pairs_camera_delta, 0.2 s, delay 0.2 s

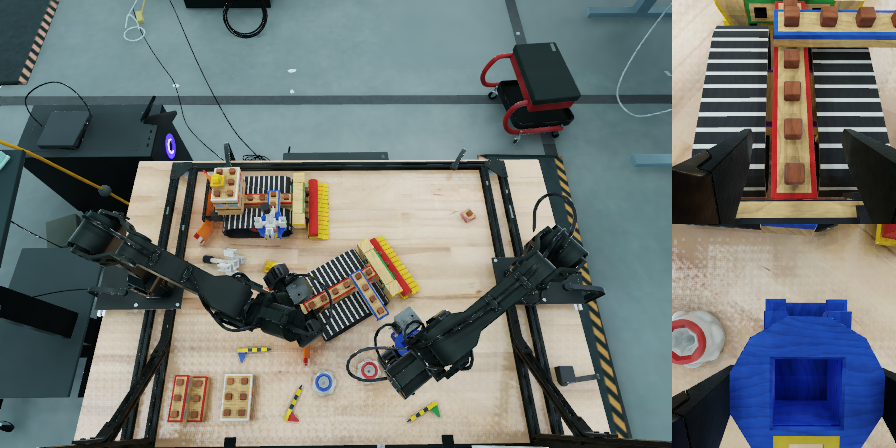R 164 265 874, -11 24 96, 83 -51 22, 71. L -52 171 905, 60 -1 80, 51 77 -37, 51. Camera 1016, 0 -43 -90

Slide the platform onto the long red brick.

R: position x=-28 y=-14 z=+22 rotation rx=+0.9 ry=-0.7 rz=+3.6 grip=-41 | L: rotation rx=+0.0 ry=-0.1 rz=+0.0 grip=+1
